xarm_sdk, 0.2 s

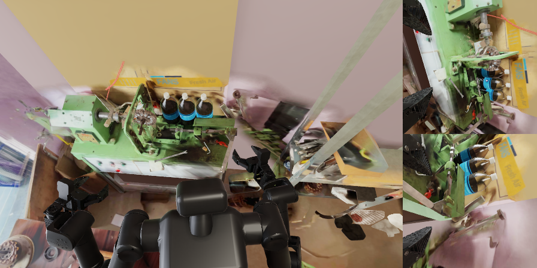R 437 -229 315, 88 28 -37, 22 -96 -19, 95. L 271 432 426, 75 -34 -57, -41 -91 0, 95. Camera -102 -10 1449, 48 -1 -87, -7 -100 -2
right.set_servo_cartesian([436.8, -228.7, 315.3, -153.2, -65.3, -11.4])
right.set_gripper_position(850)
left.set_servo_cartesian([270.9, 431.5, 425.6, 179.6, -55.5, -23.8])
left.set_gripper_position(850)

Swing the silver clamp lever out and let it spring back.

right.set_servo_cartesian([432.8, -207.6, 311.4, -142.0, -61.5, -24.4])
